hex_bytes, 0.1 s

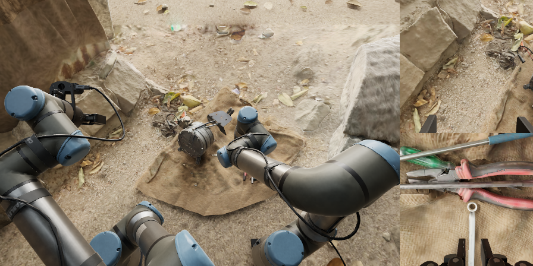R 189 1035 572, 5 100 0, -17 1 -98, 20. L -384 657 482, 0 87 49, 100 0 0, 87. Camera 1110, -1 83 55, 100 1 0

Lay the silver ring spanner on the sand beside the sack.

7FC7FF809800800800C7380080080080080080000D
